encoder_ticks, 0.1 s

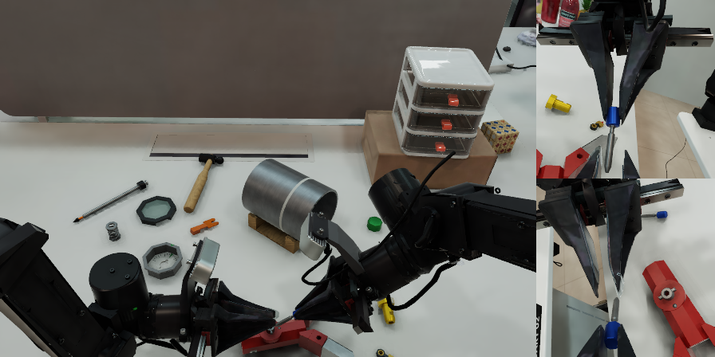R joints 22 99 69 -41 -51 -44, 283 -46 120, -11 79 -60, 93 -13 -35, 9. L joints -23 117 37 81 67 -19, 279 7 108, -1 -100 1, -94 1 35, 15. Camera -43 1 606, 77 0 -63, 0 -100 0
2299,3175,2830,1578,1463,1552,9,1782,3379,2469,2969,2809,1826,15

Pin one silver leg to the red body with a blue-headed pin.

2357,3169,2912,1472,1683,1703,0,1824,3349,2439,2928,2838,1867,15
